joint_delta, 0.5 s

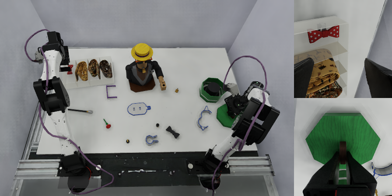R joints -35 99 64 -46 -18 -64, 272 -470 37, 29 17 -94, -50 87 0, 12. L joints 13 134 126 -50 -13 -87, 567 442 110, 44 34 -83, 85 14 51, 85. Camera -170 17 962, 50 -3 -87, -2 -100 3

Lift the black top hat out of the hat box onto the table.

R501489509475502494524 L500500500500500500501
